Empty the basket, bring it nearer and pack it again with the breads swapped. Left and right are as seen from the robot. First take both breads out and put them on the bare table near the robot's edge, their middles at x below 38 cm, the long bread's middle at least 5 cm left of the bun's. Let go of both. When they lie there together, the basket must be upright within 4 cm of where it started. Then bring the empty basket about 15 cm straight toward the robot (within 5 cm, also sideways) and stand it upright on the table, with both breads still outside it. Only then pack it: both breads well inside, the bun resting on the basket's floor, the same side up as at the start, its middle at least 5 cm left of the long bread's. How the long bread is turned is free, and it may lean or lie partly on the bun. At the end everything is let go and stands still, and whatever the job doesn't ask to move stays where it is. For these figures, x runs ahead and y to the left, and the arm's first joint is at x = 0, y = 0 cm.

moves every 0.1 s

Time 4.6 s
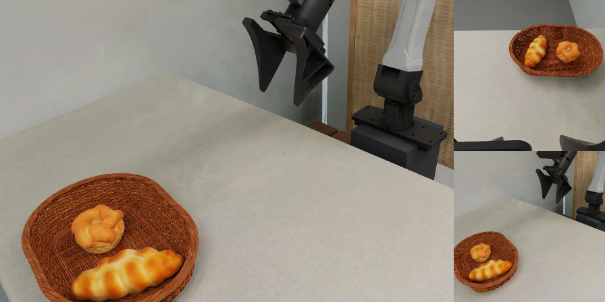C533 R512580405442566452436500577073

R489506491500502500500
R478511482500505499500
R479514484501505498500
R478523483503507496500
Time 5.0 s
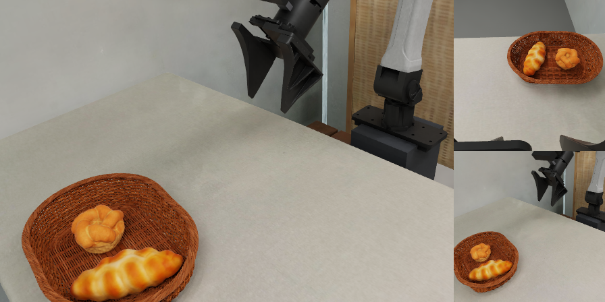C533 R507581401440564453438500579073

R475523480503508497500
R469523475502509497500
R478521483502507497500
R477521484502508497500
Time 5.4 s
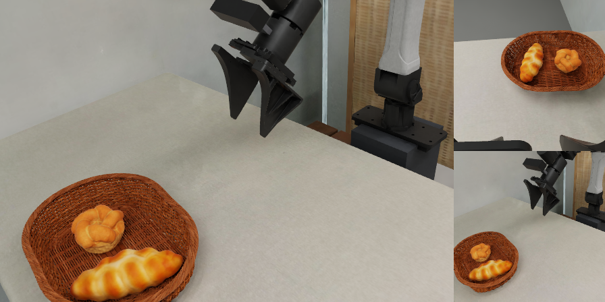C533 R498586394438566457443500582073

R474520480502508498500
R468523474501509498500
R479523483502507497500
R479524483502508497500
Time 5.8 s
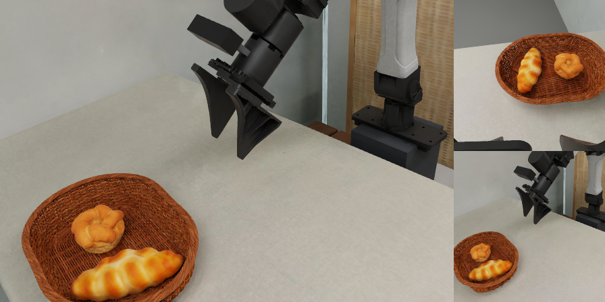C533 R490590387436566461448500586073

R475522480502508498500
R469524474502509498500
R478525482502507497500
R479527483502508496500
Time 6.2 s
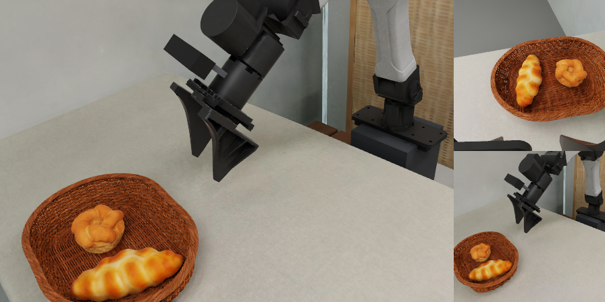C533 R481594380434566466454500589073

R475525480502508497500
R470527476502509497500
R481529484503507496500
R482534485503507496500
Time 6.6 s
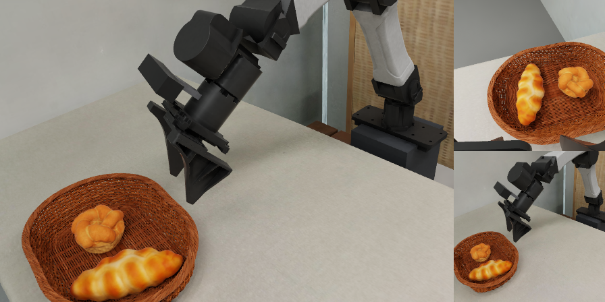C533 R472597374432566470460501592073

R480533484503507496500
R478534482502507497500
R484534487503506496500
R489535492503504496500
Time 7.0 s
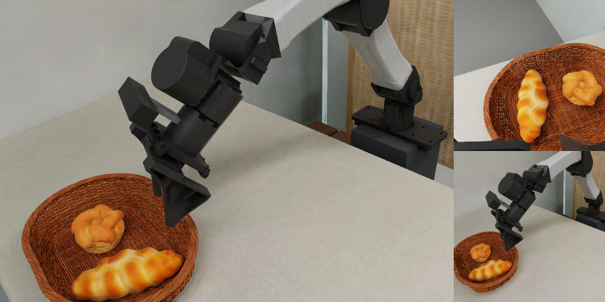C533 R465603368431567473465501594073

R492533494503503497500
R493531495503502497500
R493530496503502497500
R494528497502502498500
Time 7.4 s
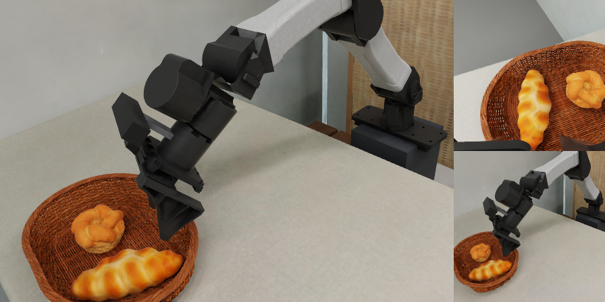C533 R463607367431567474466501594073

R495527498502502498500
R495528499503502497500
R496530500503502496500
R495531500503502496500
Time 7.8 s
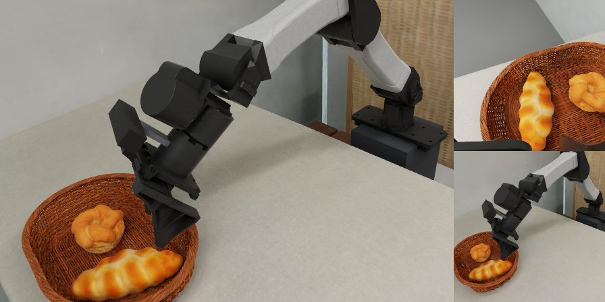C533 R461609365430567474466501594073

R498528501503502497500
R499524501503502497500
R499522502503502497500
R500522502503502497500
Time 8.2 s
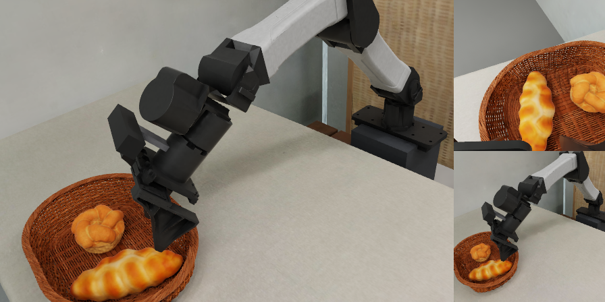C533 R461609365430567474466501594073

R500522502503502497500
R500523503503502497500
R500520502503502497500
R501513502502501498500
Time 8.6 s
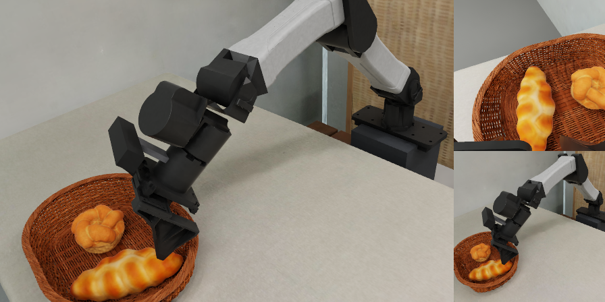C533 R461615365431569477467500595073

R501504501
hold
R500498500
R500498500
R500498500
R500498500
R500498500
R500498500
R501498500
R500498500
R500498500
R492505500
R484512499499500501500
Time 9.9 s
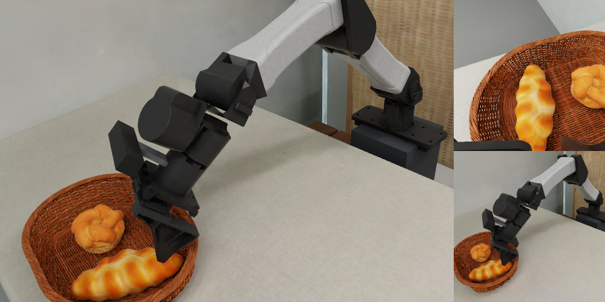C533 R460615365431569477468500595073

R486513498
R485522501
R485525502
R485521502
